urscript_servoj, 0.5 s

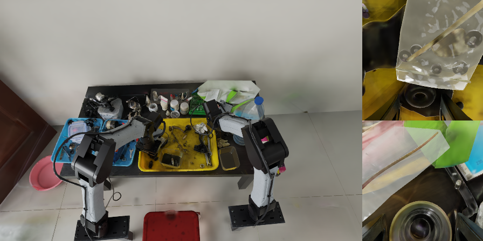R joints 19 111 66 -18 29 42, 435 -245 50, 53 -33 -78, -51 -86 1, 64. L joints -32 118 79 -53 0 -6, 313 115 18, -1 1 -100, -43 -90 0, 38. Camera -113 -20 925, 55 -2 -84, -8 -100 -3
servoj([0.3298, 1.9388, 1.1582, -0.3158, 0.5044, 0.7351]) # right
rq_move(90) # right
servoj([-0.5536, 2.0526, 1.3865, -0.9197, -0.0007, -0.1085]) # left
rq_move(157) # left

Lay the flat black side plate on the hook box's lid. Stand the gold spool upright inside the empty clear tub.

servoj([0.3291, 1.9383, 1.1494, -0.3105, 0.5015, 0.7301]) # right
rq_move(141) # right
servoj([-0.5544, 2.0616, 1.3743, -0.9040, -0.0075, -0.1098]) # left
rq_move(210) # left
